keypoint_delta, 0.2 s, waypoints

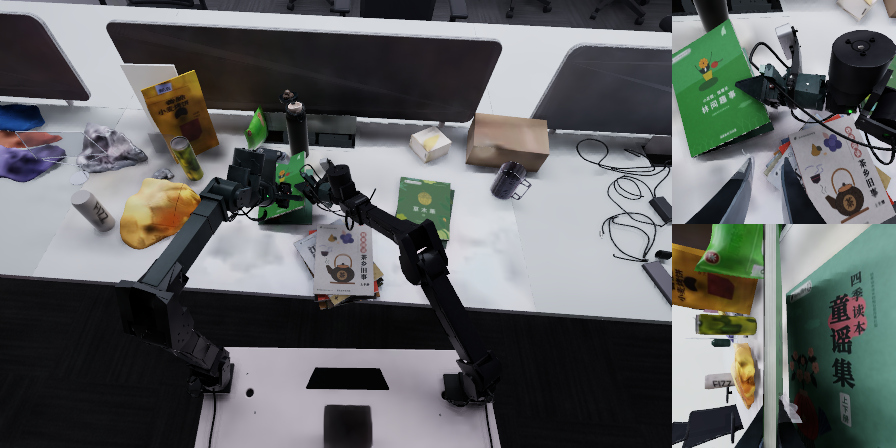R -108 899 708, -79 39 48, 44 90 -1, 5. L -122 746 571, 37 71 60, 92 -19 -34, 22. Camera 978, 1 84 54, 100 -1 0

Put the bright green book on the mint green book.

R500500501504502504500493504 L500500500496502501504500498
